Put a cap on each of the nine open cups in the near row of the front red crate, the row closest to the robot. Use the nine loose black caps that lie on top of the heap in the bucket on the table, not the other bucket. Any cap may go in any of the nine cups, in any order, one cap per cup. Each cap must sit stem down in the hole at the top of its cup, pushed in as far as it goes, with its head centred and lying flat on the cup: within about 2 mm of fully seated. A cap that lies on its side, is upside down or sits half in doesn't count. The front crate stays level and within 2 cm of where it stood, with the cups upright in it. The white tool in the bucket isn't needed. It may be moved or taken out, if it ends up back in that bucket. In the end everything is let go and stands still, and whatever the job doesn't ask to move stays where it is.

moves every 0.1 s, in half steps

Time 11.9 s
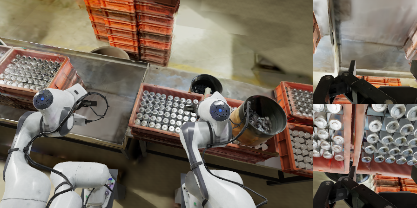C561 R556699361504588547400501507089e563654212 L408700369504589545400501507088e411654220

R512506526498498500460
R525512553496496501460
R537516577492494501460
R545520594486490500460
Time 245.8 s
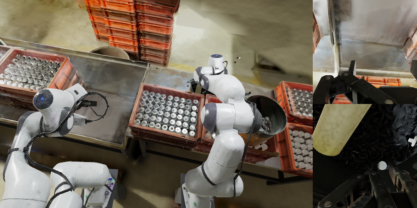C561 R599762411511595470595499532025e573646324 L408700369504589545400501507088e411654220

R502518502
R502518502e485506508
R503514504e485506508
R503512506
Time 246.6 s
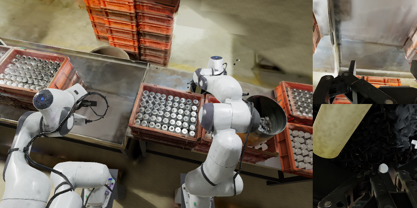C561 R600764411510595471595500532025e571646325 L408700369504589545400501507088e411654220

R503504504
R501500504
R499498504
R499498504
R499498504
R501498504
hold
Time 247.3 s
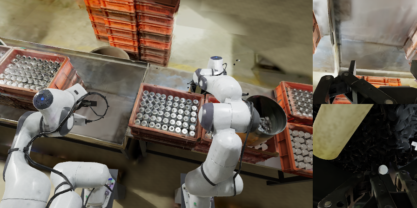C561 R600764411510595471594500533025e571647325 L408700369504589545400501507088e411654220

hold
hold
hold
hold
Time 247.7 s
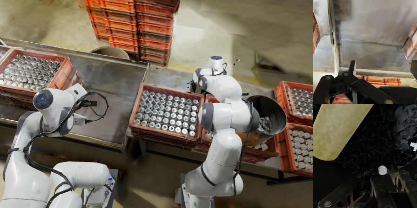C561 R600764412511595471594499533025e571647325 L408700369504589545400501507088e411654220

R500500498498500500476
R500498498498500500476
R500498498498500500477
R499500496498500500486
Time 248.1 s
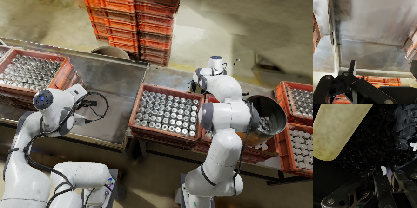C561 R600764412511595471594500533014e571647325 L408700369504589545400501507088e411654220

R500500498498500500486
R500500498500500500486
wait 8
R495472509500498500490
R492446515500494500490
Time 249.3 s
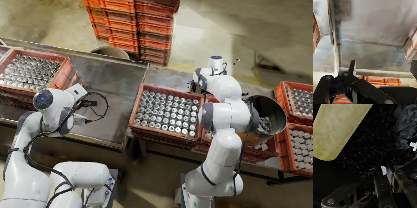C561 R600764412511595471594500533014e571647325 L408700369504589545400501507088e411654220

R486406527500478500490
R479378532500464500490
R474364530500452498490
R478364528499446496490
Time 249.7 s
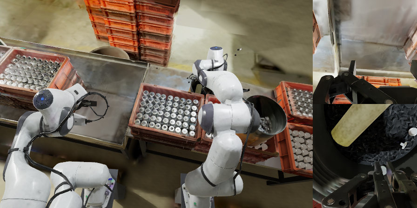C561 R596748418513596474587502549014e570645323 L408700369504589545400501507088e411654220

R483374523499444494490
R487386520499444492490
R488396512499444492490
R485400506499444492490
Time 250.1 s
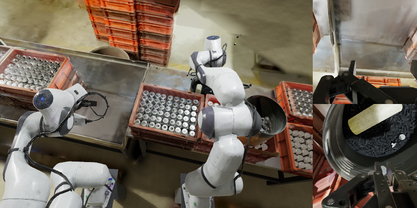C561 R592731422519596479570502572014e568642318 L408700369504589545400501507088e411654220

R478406491499444492490
R472410478499444492490
R465424459501444494490
R460438440504444497490
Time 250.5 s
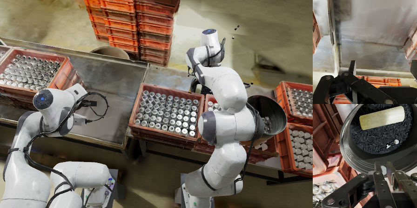C561 R585718422523596486546502589014e567637311 L408700369504589545400501507088e411654220

R461460421504444501490
R462476413507444503490
R465490408507444505490
R463498405507444505490
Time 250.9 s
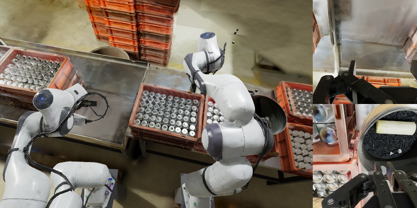C561 R578714413521597494520502598014e567631297 L408700369504589545400501507088e411654220

R459504405506446509490
R453506406506446511490
R451506409504446515490
R449506411504448515490
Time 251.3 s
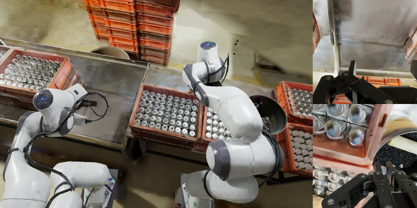C561 R572714401516599500491502600014e568628283 L408700369504589545400501507088e411654220

R450506413503448516490
R450506415501448518490
R450508417499448518490
R450508417499448518490
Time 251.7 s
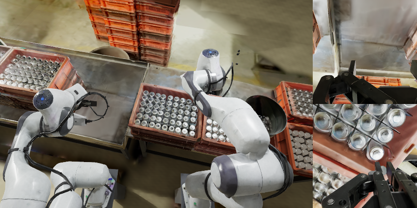C561 R564715390507600500465502594014e569627272 L408700369504589545400501507088e411654220

R451510419499448518490
R448510417497448517490
R448510415495450517490
R447510411493450517490
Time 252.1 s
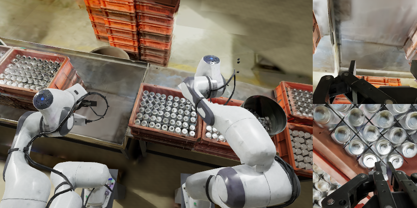C561 R556716380498600497441501581014e572628264 L408700369504589545400501507088e411654220

R447510409490450516490
R447510407490450516490
R444512406488450514490
R444512406488450514490
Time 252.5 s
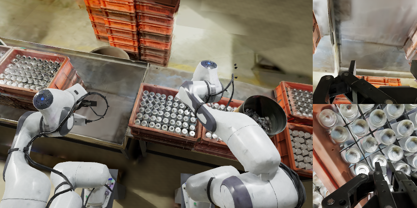C561 R547718369492599489421501562014e574629260 L408700369504589545400501507088e411654220

R462508427491464509490
R462508429491466509490
R459508423489464510490
R465506433491470507490
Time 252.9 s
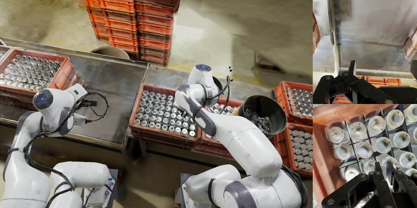C561 R541720359491598481411500545014e576629258 L408700369504589545400501507088e411654220

R467510430493472507490
R471512434493474505490
R475512435495476505490
R478512441495480505490
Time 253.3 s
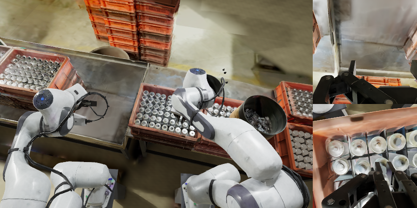C561 R536722351491596474405500533014e578629257 L408700369504589545400501507088e411654220

R485508454498486502490
R491508459498490502490
R494508462500492502490
R496508464500492502490
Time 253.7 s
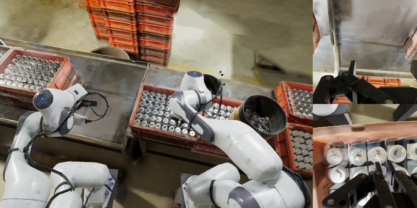C561 R534723347492596472404500527014e578630256 L408700369504589545400501507088e411654220

R497508466500492502490
R497508466500492502490
R497508466500494502490
R497506468500494500490
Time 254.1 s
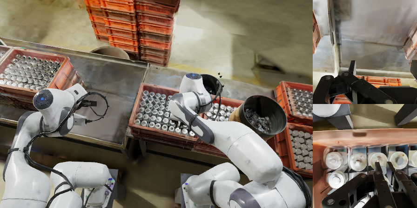C561 R533725345492595471403499523014e579630256 L408700369504589545400501507088e411654220

R498504472
R499500478
R499498482
R501498484
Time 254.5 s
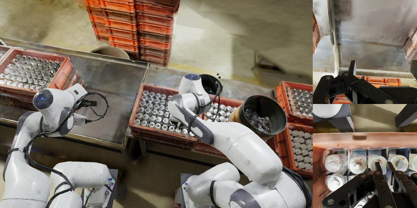C561 R533725344493595470402500522014e579630255 L408700369504589545400501507088e411654220

R501498484
R501498484
R502498486
R502498489
R501500494
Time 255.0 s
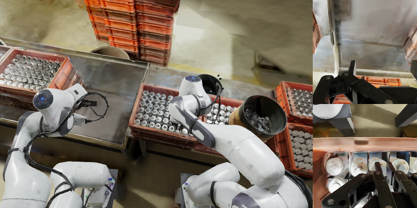C561 R533725342493595471402499521014e580631253 L408700369504589545400501507088e411654220

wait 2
R499502504
R499502506
R499502506
R499502506
R499502506
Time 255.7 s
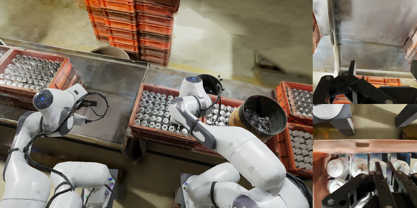C561 R533725341492595471402499521014e581631252 L408700369504589545400501507088e411654220

R499502506
R499502506
R501506504
R501510504498500498490
R502516502495500497490
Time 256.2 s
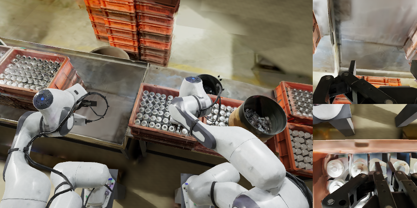C561 R533725341493595471402499522014e581631252 L408700369504589545400501507088e411654220

R502520502493500497490
R502516502493500497490
R500512502
R501506504
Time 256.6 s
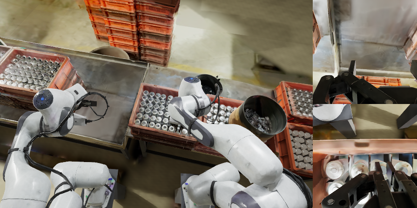C561 R533727341494595469402501522014e580630254 L408700369504589545400501507088e411654220

R500504502
R500504502
R500504502
R500504502
R500504502
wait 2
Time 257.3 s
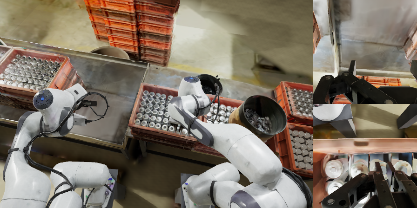C561 R533727341494595469402501522014e580630255 L408700369504589545400501507088e411654220

hold
R502504500
R502504498
R502504498
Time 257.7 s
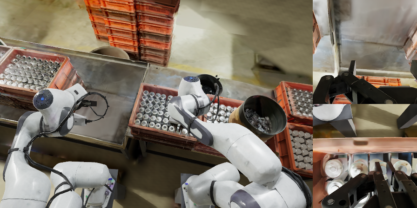C561 R533727341494595468402501522014e579630255 L408700369504589545400501507088e411654220

R502504498500500500514
R504504497500500500510
R502504498500500500510
R502502498
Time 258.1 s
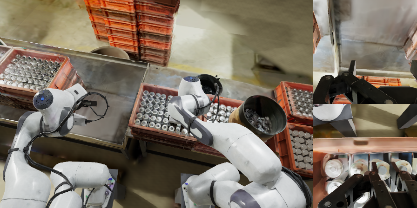C561 R533727341494595468402501522025e579630255 L408700369504589545400501507088e411654220

hold
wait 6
R510474511500494500500
R518444525500488500500
R536438549502478500500
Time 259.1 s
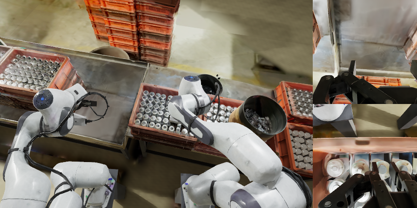C561 R534726342494594468402501520024e579630256 L408700369504589545400501507088e411654220

R550436571504470499500
R558444586504464499500
R548458571500470498500
R548464573499468496500
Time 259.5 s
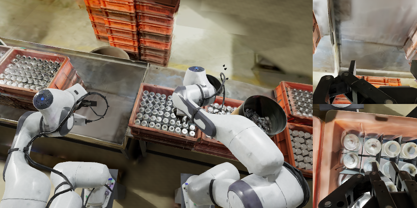C561 R542720351498595469400500508024e578629261 L408700369504589545400501507088e411654220

R551464577499464496500
R555462580501460496500
R560458586502456498500
R562458587502454498500
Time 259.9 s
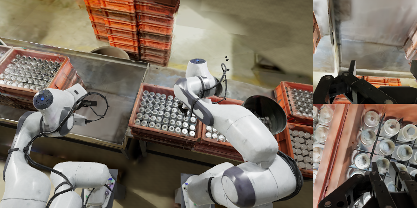C561 R549719362504595470401501490024e575628268 L408700369504589545400501507088e411654220

R555458578502458498500
R555458578502456498500
R557458580502454498500
R552460571502458498500
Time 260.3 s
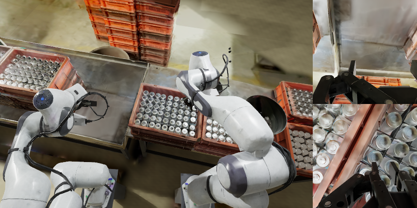C561 R557716372510596473405501470024e573628275 L408700369504589545400501507088e411654220

R554460572502458498500
R557460576502454498500
R549462567502460498500
R552462573504458497500
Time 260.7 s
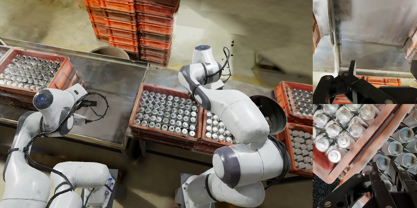C561 R565714381515596476412501452024e571628281 L408700369504589545400501507088e411654220

R555464580504454497500
R550466571504460499500
R553468577504458499500
R560468582504454499500
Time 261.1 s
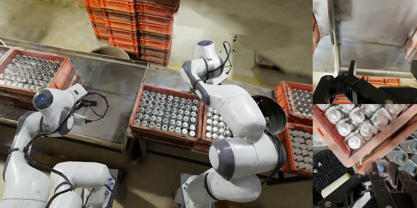C561 R571713390518596481423502436024e570629286 L408700369504589545400501507088e411654220

R552470571504460499500
R556470574504460497500
R561470579504456497500
R554472570504462497500
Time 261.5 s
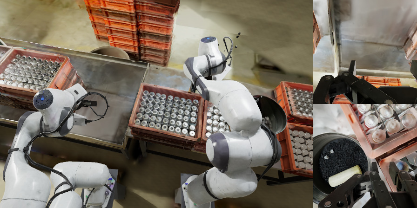C561 R578712399521597486437502422024e568629291 L408700369504589545400501507088e411654220

R559476576504460499500
R562480581504456499500
R556482572504460499500
R556498570502460500500
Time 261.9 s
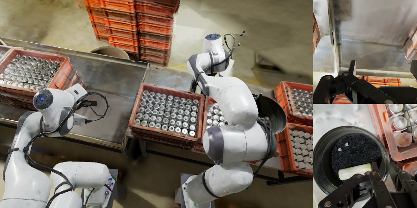C561 R586713409523597491453503412024e567631296 L408700369504589545400501507088e411654220

R556512570502458500500
R549514563502462502500
R543530556502460502500
R538542551503460504500
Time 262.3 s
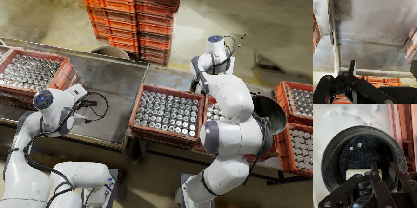C561 R593719417525597496471504404024e566633301 L408700369504589545400501507088e411654220

R533546543503460506500
R529560532501462508500
R526566524501462508500
R524572521503462508500
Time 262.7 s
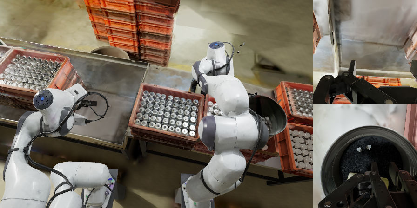C561 R598730421525597501489504401024e566635306 L408700369504589545400501507088e411654220

R515548516503472508500
R510544513503474508500
R506538511501476508500
R504536512503476508500
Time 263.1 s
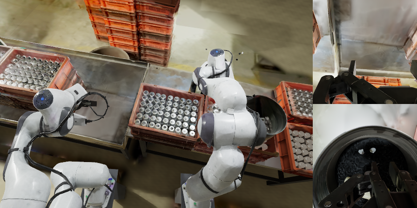C561 R600740422524597504501504400024e566636309 L408700369504589545400501507088e411654220

R506534511503480508500
R504524510503484508500
R502516510503486508500
R502510510503488506500
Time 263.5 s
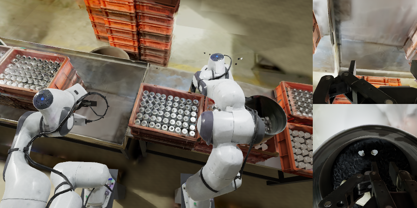C561 R602747423523597505508504400024e566637311 L408700369504589545400501507088e411654220

R500506510503490506500
R500504510503492506500
R500504510503492508500
R500504510503494508500
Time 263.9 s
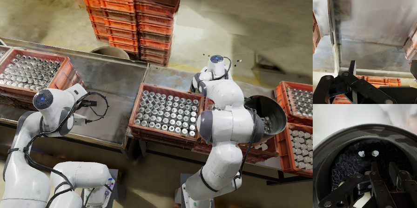C561 R602750423523597506510504401024e566638313 L408700369504589545400501507088e411654220

R502502510503494506500
R500498510503494506500
R498492511503494506500
R498488511503494506500
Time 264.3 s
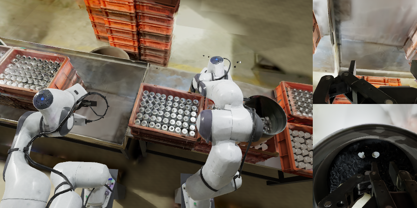C561 R602752423523597506511504401024e566639313 L408700369504589545400501507088e411654220

R497486509503494506500
R497484509503496506500
R499484508503496506500
R499484506
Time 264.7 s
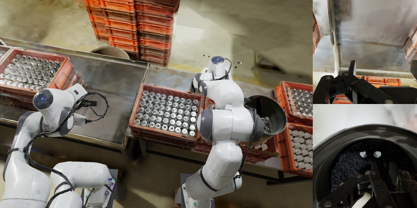C561 R603752424521598507512505401024e566639313 L408700369504589545400501507088e411654220

R499484504
R496488501
R495494497
R497498496
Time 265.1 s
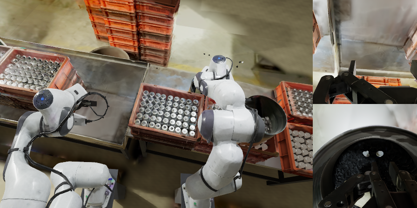C561 R602750425520598509513506401024e567638313 L408700369504589545400501507088e411654220

R499502494
R499504494
R499502494
R499502496
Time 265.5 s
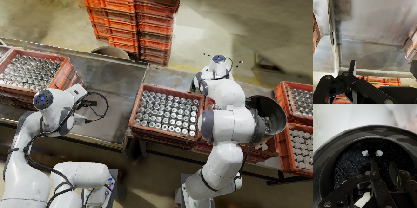C561 R602750424520598508513506401024e567638313 L408700369504589545400501507088e411654220

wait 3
R505524505500502500500
R509542509
R514554512500504500500
R517562516
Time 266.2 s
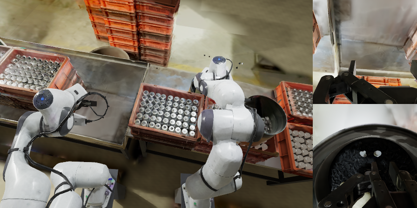C561 R603753424519598507511505401024e567639314 L408700369504589545400501507088e411654220

R517560518
R515552516
R511542517
R508530515
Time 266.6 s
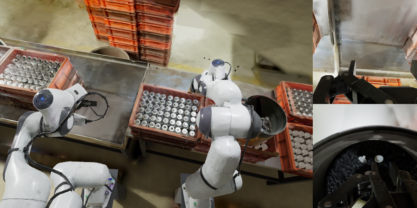C561 R604759424519598506511504401024e567641318 L408700369504589545400501507088e411654220

R508526513
R508524511
R508526511
R507526509
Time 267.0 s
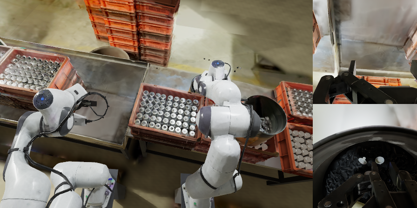C561 R604761424519598506510504401024e567642319 L408700369504589545400501507088e411654220

R507526509
R507524509
R507522509
R506518509
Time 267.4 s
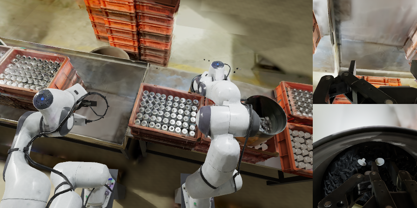C561 R605763424520598506510504401024e567642319 L408700369504589545400501507088e411654220

R506516509
R506514509
R506514509
R505514507
